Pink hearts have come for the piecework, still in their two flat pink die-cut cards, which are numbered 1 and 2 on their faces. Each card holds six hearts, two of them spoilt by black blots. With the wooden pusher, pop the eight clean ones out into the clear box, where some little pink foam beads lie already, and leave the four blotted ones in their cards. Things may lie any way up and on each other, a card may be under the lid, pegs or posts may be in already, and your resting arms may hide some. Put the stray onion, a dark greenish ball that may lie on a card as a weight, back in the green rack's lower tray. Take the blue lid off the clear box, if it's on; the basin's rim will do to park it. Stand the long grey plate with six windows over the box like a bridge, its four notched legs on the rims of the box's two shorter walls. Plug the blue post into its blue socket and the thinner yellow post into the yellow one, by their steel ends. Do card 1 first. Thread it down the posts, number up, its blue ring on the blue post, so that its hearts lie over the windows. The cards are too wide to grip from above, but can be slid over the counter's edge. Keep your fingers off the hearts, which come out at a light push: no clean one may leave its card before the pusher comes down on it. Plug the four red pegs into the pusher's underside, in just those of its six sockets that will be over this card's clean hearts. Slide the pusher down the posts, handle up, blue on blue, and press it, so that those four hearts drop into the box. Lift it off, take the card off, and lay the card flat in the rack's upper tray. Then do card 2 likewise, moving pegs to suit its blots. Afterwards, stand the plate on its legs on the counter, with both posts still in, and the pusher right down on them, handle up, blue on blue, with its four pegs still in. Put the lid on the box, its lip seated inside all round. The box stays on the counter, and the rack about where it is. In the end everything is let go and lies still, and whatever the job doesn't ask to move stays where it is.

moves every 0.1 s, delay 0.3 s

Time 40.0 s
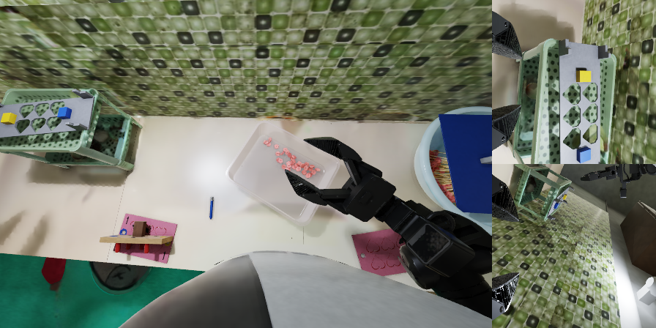C575 R518582278413482547549451572061e603576175 L345588282499580560600499504054e392507179

L498502522494499500493
L499502519495499500495
L499502515496499500500
L499502513
L499501510498500500500
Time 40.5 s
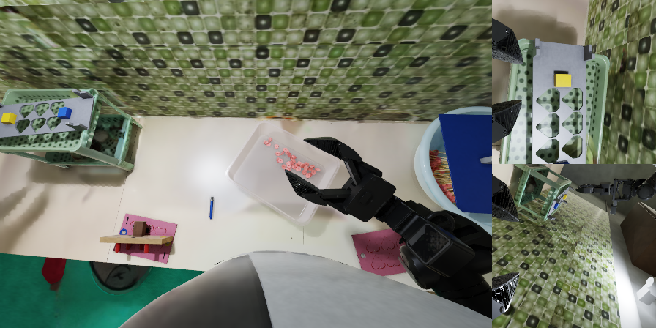C575 R518582278413482547549451572061e603576175 L344589294498588548600500505043e383506196

L499501508
L499501507498500500500
L499502505
L500501506499499500500
L500501506498499500500
